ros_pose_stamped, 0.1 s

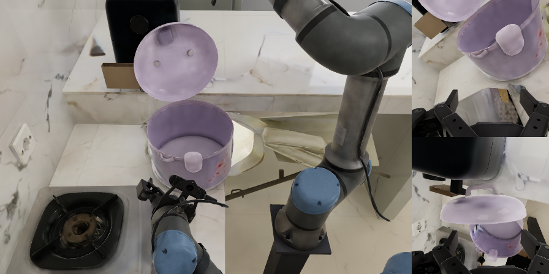R 320 -751 340, 33 12 -93, -92 -16 -35, 87. L 394 -290 49, 18 -83 -53, -84 15 -53, 88. Camera 279 197 761, 1 -69 -73, -100 -2 0
right_pose: {position: {x: 0.3201, y: -0.7506, z: 0.3401}, orientation: {x: -0.757, y: 0.628, z: -0.093, w: 0.155}}
right_gripper: {position: 0.0874}
left_pose: {position: {x: 0.3938, y: -0.2901, z: 0.0491}, orientation: {x: 0.465, y: -0.740, z: 0.458, w: 0.163}}
left_gripper: {position: 0.0876}

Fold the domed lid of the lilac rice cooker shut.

right_pose: {position: {x: 0.3020, y: -0.7786, z: 0.3394}, orientation: {x: -0.727, y: 0.659, z: -0.089, w: 0.171}}
